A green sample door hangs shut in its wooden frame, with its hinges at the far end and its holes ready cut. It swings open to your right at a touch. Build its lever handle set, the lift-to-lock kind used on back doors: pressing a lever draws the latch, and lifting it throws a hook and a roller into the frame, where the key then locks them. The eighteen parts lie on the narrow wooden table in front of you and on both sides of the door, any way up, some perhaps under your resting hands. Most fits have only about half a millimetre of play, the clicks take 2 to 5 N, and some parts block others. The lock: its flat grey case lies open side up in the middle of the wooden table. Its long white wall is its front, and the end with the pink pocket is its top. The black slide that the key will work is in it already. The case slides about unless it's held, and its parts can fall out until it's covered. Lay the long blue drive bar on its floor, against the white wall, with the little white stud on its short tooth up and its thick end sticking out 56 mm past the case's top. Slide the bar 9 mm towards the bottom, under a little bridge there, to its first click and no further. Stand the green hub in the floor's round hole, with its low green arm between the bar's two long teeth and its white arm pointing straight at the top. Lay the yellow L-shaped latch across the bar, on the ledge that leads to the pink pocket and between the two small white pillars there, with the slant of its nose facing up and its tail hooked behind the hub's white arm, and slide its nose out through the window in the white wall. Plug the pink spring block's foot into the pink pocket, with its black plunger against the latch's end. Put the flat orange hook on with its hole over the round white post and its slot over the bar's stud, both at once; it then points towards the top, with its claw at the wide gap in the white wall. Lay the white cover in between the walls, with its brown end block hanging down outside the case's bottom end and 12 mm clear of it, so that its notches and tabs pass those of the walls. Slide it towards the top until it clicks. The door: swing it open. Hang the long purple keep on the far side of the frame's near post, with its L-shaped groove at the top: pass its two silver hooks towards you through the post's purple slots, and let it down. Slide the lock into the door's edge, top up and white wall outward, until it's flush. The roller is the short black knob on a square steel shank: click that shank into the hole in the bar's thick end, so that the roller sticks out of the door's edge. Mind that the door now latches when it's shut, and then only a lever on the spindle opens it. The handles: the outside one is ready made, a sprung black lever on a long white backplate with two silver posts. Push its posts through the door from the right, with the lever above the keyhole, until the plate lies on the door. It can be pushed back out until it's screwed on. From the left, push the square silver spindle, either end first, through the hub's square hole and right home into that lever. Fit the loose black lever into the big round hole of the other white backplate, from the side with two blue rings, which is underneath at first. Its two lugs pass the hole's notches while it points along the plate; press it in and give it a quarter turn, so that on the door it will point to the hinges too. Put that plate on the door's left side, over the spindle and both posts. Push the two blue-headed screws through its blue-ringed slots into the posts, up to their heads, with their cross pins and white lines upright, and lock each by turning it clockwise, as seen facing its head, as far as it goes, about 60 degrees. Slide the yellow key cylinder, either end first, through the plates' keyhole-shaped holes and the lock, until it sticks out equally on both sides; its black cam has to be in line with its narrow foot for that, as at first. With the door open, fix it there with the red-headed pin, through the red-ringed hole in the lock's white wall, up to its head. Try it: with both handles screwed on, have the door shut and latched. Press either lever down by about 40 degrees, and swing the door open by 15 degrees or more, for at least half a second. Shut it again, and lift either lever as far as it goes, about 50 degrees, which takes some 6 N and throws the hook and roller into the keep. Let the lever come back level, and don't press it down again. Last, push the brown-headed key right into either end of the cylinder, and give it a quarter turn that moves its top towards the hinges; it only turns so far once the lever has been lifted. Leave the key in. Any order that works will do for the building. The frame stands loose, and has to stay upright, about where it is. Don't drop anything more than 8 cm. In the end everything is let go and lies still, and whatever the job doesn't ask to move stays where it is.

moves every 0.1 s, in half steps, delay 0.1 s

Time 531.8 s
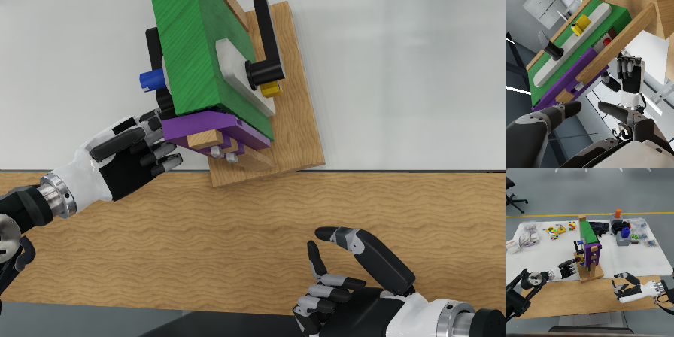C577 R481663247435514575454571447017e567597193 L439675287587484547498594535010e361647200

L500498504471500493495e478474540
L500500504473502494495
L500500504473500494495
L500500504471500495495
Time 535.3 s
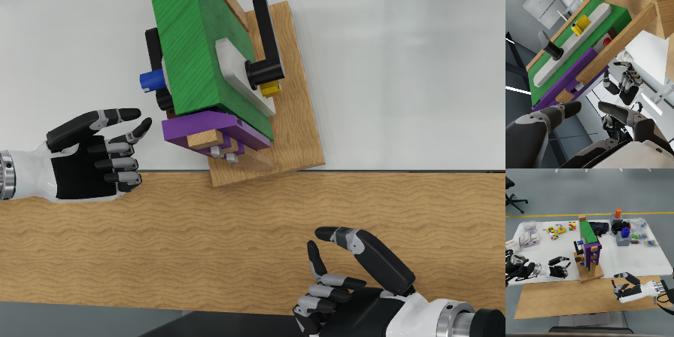C577 R481663247435514575454571447018e567597193 L427676284586500551509599486023e344621219

L487500493e488476505
L488500495e489472507
L486500497
L492500499
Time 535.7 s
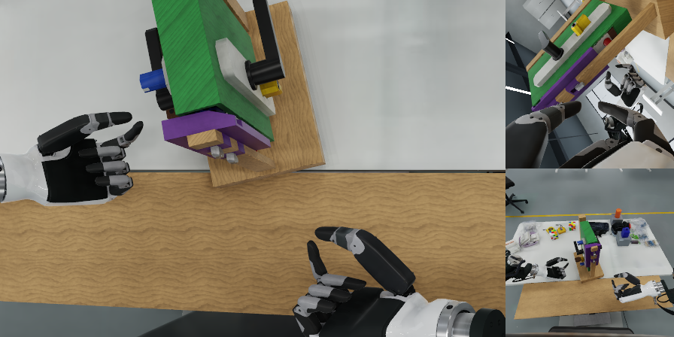C577 R481663247435514575454571447018e567597193 L424677283586500551509599485024e343618219

hold
hold
hold
hold
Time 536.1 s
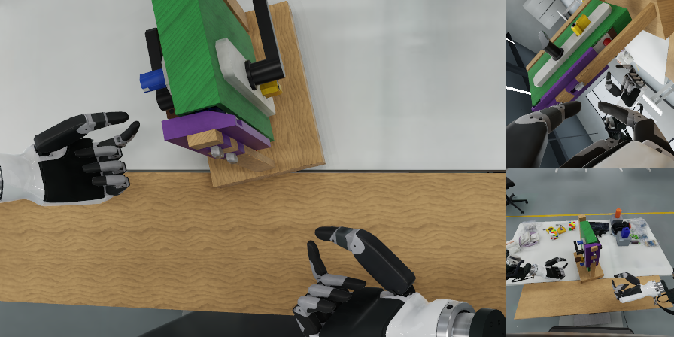C577 R481663247435514575454571447018e567597193 L424677283586500551509599485024e342618218

hold
hold
hold
hold
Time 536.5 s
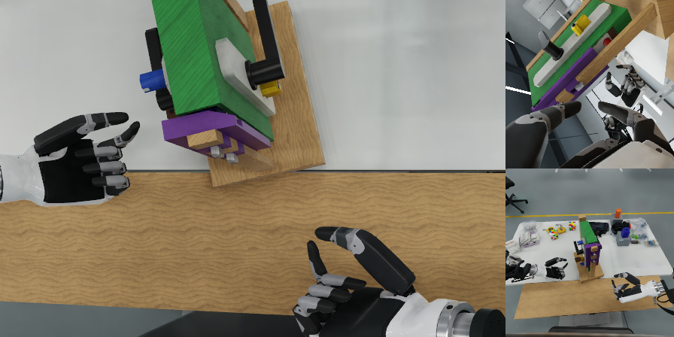C577 R481663247435514575454571447018e567597193 L424677283586500551509599485024e342618218

hold
hold
hold
hold
